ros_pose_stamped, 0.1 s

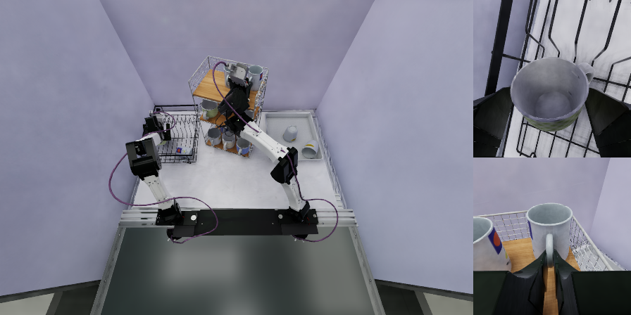R 456 -61 473, 84 -53 15, -53 -85 0, 8. L 484 485 78, 68 36 -64, 24 -93 -27, 91. Camera -181 -1 956, 50 0 -87, -1 -100 -1
right_pose: {position: {x: 0.4564, y: -0.0608, z: 0.4733}, orientation: {x: 0.628, y: -0.182, z: 0.728, w: 0.208}}
right_gripper: {position: 0.0080}
left_pose: {position: {x: 0.4836, y: 0.4854, z: 0.0785}, orientation: {x: -0.902, y: -0.059, z: -0.389, w: 0.174}}
left_gripper: {position: 0.0911}

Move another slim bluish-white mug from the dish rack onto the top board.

right_pose: {position: {x: 0.4575, y: -0.0596, z: 0.4717}, orientation: {x: 0.629, y: -0.179, z: 0.727, w: 0.209}}
right_gripper: {position: 0.0000}
left_pose: {position: {x: 0.4826, y: 0.4844, z: 0.0773}, orientation: {x: -0.904, y: -0.061, z: -0.386, w: 0.176}}
left_gripper: {position: 0.0870}
